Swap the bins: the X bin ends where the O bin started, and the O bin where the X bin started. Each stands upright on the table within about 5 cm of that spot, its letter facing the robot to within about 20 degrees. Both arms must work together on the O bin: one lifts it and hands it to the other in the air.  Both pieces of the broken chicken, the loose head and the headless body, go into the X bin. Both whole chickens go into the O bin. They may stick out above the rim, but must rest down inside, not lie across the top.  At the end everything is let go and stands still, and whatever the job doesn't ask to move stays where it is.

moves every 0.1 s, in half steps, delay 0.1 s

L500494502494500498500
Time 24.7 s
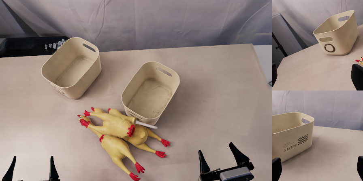C564 R565677283480522596597494522100 L419674276487511599589545507100

L500486504490500497500
L497470512476498495495
L497456518466498492495
L496448534458498492493
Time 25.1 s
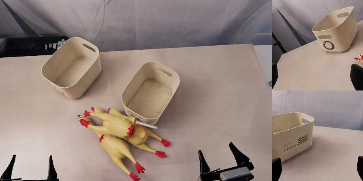C564 R565677283480522596597494522100 L419671277487519597590544503097

L495448546454498493495
L495458562458500494493
L494466572462500492495
L496474568470502494500
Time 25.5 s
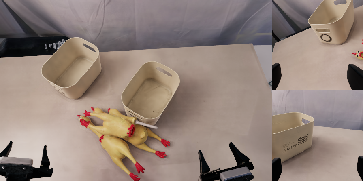C564 R565677283480522596597494522100 L418662287487545588591540493087

L498484572476504491495
L498490578481504487495
L497492586483504487500
L501494562489502489500
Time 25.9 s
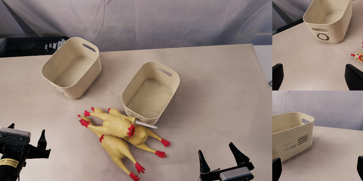C564 R565677283480522596597494522100 L417660299491557582593534486083

L499500562491502489495
L494508570489504489495
L494504582489506489500
L497504562492506492500
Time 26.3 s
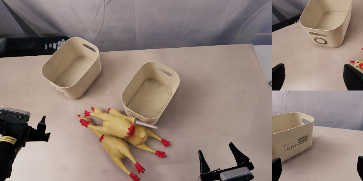C564 R565677283480522596597494522100 L416660309495562578594529483078

L495510562493506490500
L492508570493506490500
L488512581493506488500
L493510560494506492500
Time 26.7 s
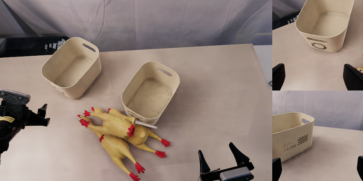C564 R565677283480522596597494522100 L414663322502567575595523478078

L491510560495506488492
L488512567495508486492
L484514581495508484500
L489512559497506488500
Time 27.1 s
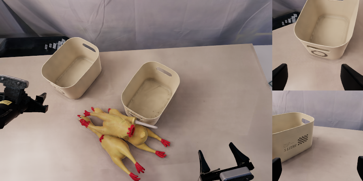C564 R565677283480522596597494522100 L412665332507568573595517475071

L489512557497508488495
L486514565499510486495
L482518577499512484500
L489514557499510488500
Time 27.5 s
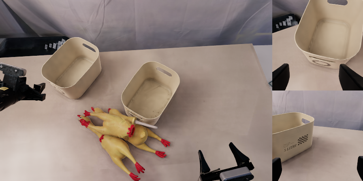C564 R565677283480522596597494522100 L409668343515569571595510470067

L489516555499512488494
L487518563499514486494
L482524573501514484500
L489520553501510486500
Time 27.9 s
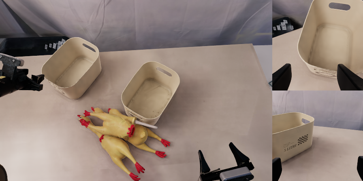C564 R565677283480522596597494522100 L405673355525568569593503464061

L491520546503510486500
L492516544503510486500
L490514543503510486500
L492514538503508486500
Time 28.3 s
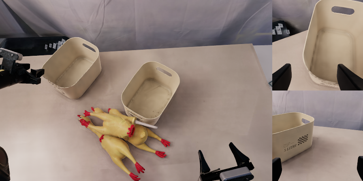C564 R565677283480522596597494522100 L402677363532566568592497460061

L494510530503508488495
L499506522503506490500
L501504516502506492500
L501502514502506492500
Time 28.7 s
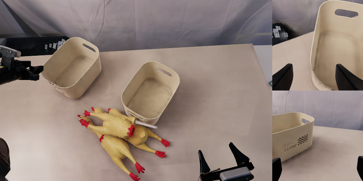C564 R565677283480522596597494522100 L401680367536564568591493458057

L499502516502504494500
L499502514502504494500
L499504514502504492500
L501500510502504492500
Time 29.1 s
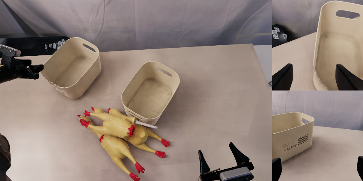C564 R565677283480522596597494522100 L400681370538563568590492457057

L502498506502504494500
L504494502
L506492502
L504494500
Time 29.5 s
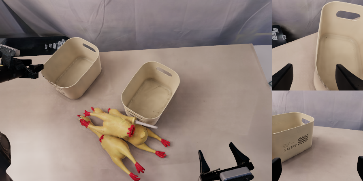C564 R565677283480522596597494522100 L399682371540562568589491456057

L504494500
L504494500
L506494500
L506494500
L504496500
L504496500
L504494500
L506494500
L504494500
L504494500
L506494500
L504494500
L504494500
L504494500
L504494500
L506496500
L504496500
hold
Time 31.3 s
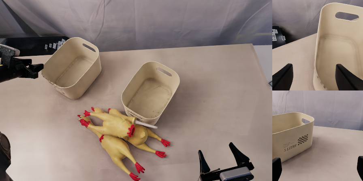C564 R565677283480522596597494522100 L400681371541561568589490456057

hold
hold
L506504506
L509508513
L519520527500500500492
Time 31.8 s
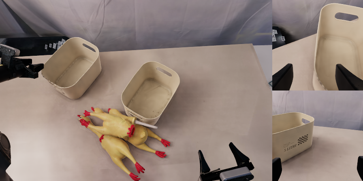C564 R565677283480522596597494522100 L400682371541561568589490455057

L526528539500500500492
L535536548500500500493
L537542554
L533540552
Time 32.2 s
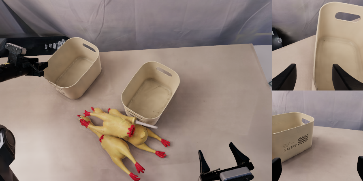C564 R565677283480522596597494522100 L404686376543561567588489454047

L527536550
L522528541
L516522535
L513516525
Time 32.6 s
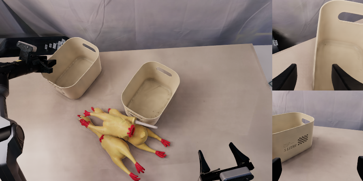C564 R565677283480522596597494522100 L408693383543561567588489454046

L509510519
L505506512502498502460
L501500510502498502460
L500498508502498502470
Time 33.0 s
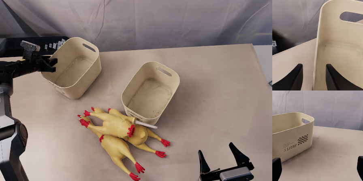C564 R565677283480522596597494522100 L410695385543561567588489454020

L502498506502498502490
L502500504500498502495
L502500504500498502495
L502500504500498502495
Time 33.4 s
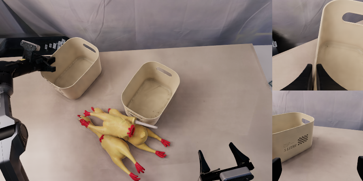C564 R565677283480522596597494522100 L410695386542561567588489454006

R498488500494500500500 L502484504
R494476500490498501500 L502466504
R488442507478496503493 L514432495500494502495
R483416515470496504493 L527398485500490502495
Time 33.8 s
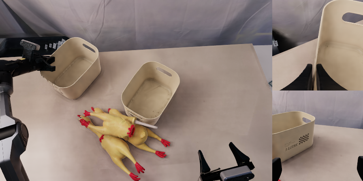C564 R564675283479526594597496522098 L409694386541563566588490455006

R480398535466498506491 L556374471500480500495
R479398551464500508494 L578360460500474498495
R474410571468500508491 L593364453502468498495
R467420584471500510494 L593370451504464498495
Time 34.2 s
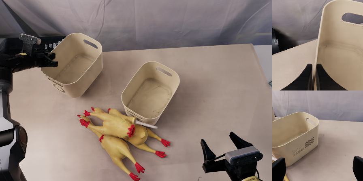C564 R561658289477542588597504523087 L417679380534567566592490463006

R463440582478498507492 L577388454506466498495
R462452572484500503494 L562402461508468496495
R462462564486500501500 L552410465508472496495
R475474547492500500500 L531430478510478497495
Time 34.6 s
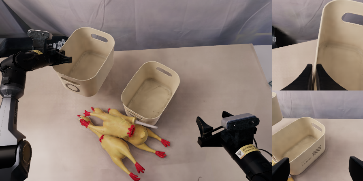C564 R554647303474552581597511523078 L432665371522569569597491478006

R474476545492502500494 L535430474512480495495
R465472548490502499494 L544426468512478495495
R457466556490504501500 L552418463514476493495
R470474542492502500500 L543424474514482495495
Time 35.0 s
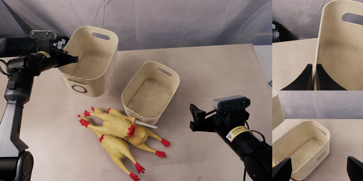C564 R548643311474556579597513522072 L438659366514570570599491489006

R466474538494504500494 L546428472516482493495
R458472540492504498494 L552432465516480495495
R447464545492506498500 L558430457516478493495
R462474534494506498500 L550436469516484495495
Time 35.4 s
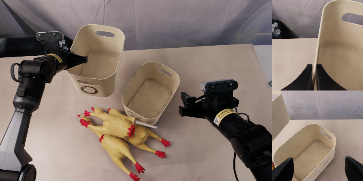C564 R540639318475560576597514520067 L446653360507568573600492498006

R462478534494506498494 L550442467516484493495
R456476540494508500494 L554448459516482495495
R447472547494510500500 L561450451516478495495
R460478534496508500500 L550452463516484495495
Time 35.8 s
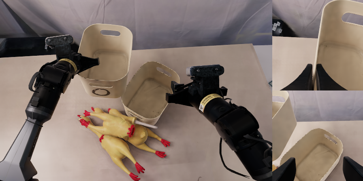C564 R532635324478563574597515517062 L456649353500566575599492507006

R464484530498508498495 L546456466516486495495
R466488530498508498495 L542460468516488497495
R466488532498508498500 L540462468516488497495
R471492526498506498500 L538462472514490497495
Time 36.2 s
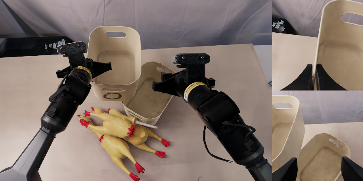C564 R526633329480564574598515514057 L462648348494564576599493514005

R477492521500506496500 L531462478514492495495
R483494517500506496500 L523462483514494495495
R487494515 L521462487514494495495
R489494513 L519462489514496497495
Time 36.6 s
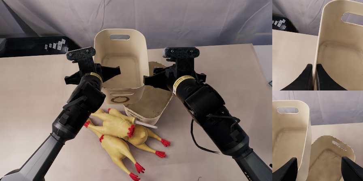C564 R521632332482565574598514511057 L468648344490563577598493518005

R489494511 L517464489514496497495
R489494511 L519464491514498497495
R489496511500504498500 L519464491514498495495
R491496510 L514466493512498495495
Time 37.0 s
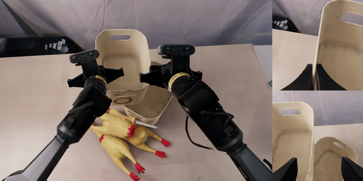C564 R519631333483565574598514511057 L469647342488562577598494520005

R496498508 L510466497512498495495
R500496506 L506468500512500497495
R502496504 L506466502512500497495
R502496504 L506466502512500495495
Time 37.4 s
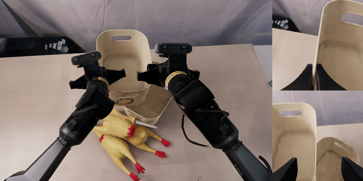C564 R518632334483566574599514510057 L470647341487562577597494522005

R504498504 L506468502512500495495
R504498504 L506468502512502495495
R502496504 L506468502512502497496
R502496504 L506468502510502497495
